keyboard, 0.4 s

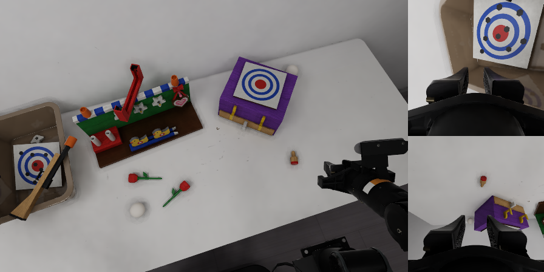R 299 568 165, -3 80 60, -100 2 -8, 35. L -525 627 161, -9 63 77, 7 78 -63, 22. Camera 767, 0 92 39, 100 0 0

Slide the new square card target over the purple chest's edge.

R> a2 r6 w8 k1 q2 l1 x29 L> d30 r28 s27 k4 e6 j6
